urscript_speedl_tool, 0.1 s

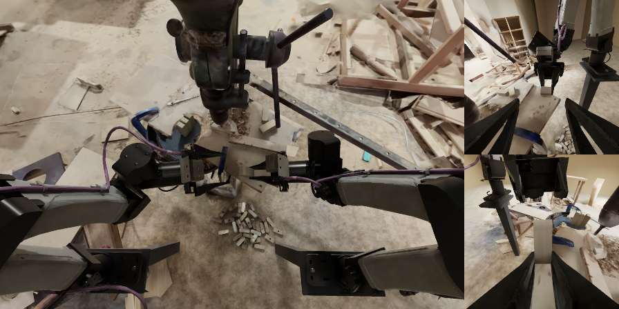R 66 534 143, -95 31 5, 2 -11 99, 22. L -24 476 138, 98 14 15, 13 15 -98, 67. Camera 612, 1 94 35, 100 -1 0

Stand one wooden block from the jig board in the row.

speedl(in_tool([-0.002, 0.000, -0.004, 0.00, 0.01, 0.05]), a=5) # right
rq_move(222) # right
speedl(in_tool([0.000, 0.000, 0.000, 0.00, 0.00, 0.00]), a=5) # left
rq_move(63) # left
